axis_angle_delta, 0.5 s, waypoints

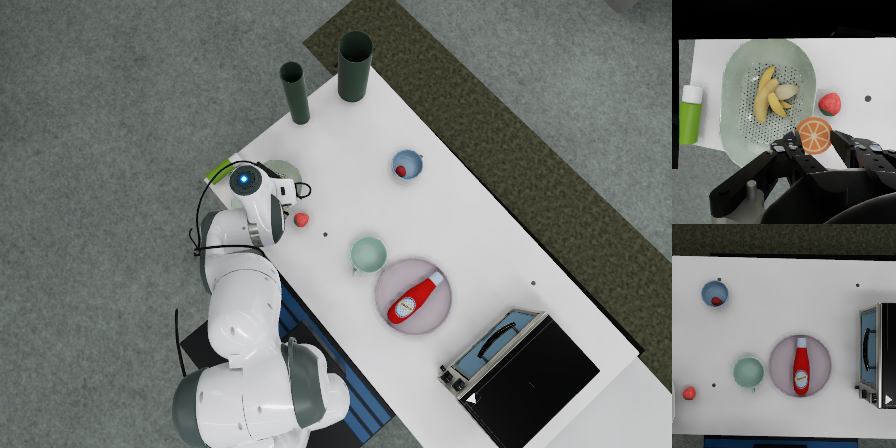R 238 429 147, 0 0 -100, 24 -97 0, 43. Camera 261 168 1299, 8 10 -99, 77 -63 0

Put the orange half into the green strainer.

position: -3.8 5.7 -5.5; rotation: 0.01 -0.08 -1.00 3.6; gripper: 0.3
